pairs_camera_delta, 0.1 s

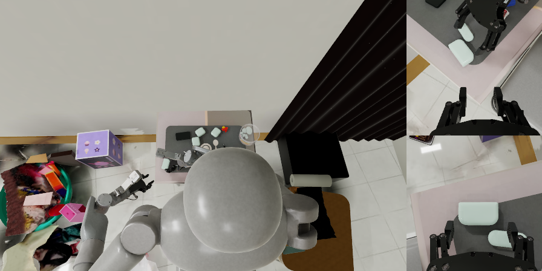R -185 150 1243, -58 16 80, 22 -91 35, 69. L -277 223 1147, 56 -26 78, 68 68 -26, 35. Camera 1263, -1 -36 -93

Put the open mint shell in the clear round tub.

R: position x=-4 y=+1 z=+5 rotation rx=+0.2 ry=+0.0 rz=-0.1 | L: position x=+0 y=+0 z=+0 rotation rx=+0.0 ry=-0.1 rz=-0.1 grip=+1
